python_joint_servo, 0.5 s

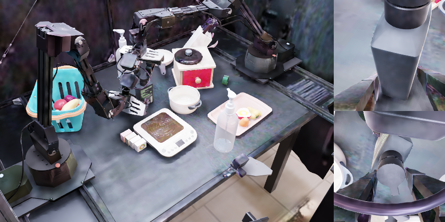R joints -12 40 -43 -1 91 -42, 112 60 130, 1 1 -100, 86 51 1, 29. L joints 10 17 61 -15 -54 4, 110 79 32, 34 -84 -42, -93 -37 -1, 42. Camera -663 551 786, 59 -45 -67, -61 -79 0
right.servo_j([-0.204, 0.698, -0.753, -0.014, 1.594, -0.734])
right.gripper.move(0.029)
left.servo_j([0.166, 0.296, 1.057, -0.262, -0.939, 0.071])
left.gripper.move(0.042)

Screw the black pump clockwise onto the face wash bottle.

right.servo_j([-0.212, 0.710, -0.740, -0.007, 1.579, 0.042])
right.gripper.move(0.000)
left.servo_j([0.166, 0.295, 1.057, -0.259, -0.941, 0.072])
left.gripper.move(0.000)
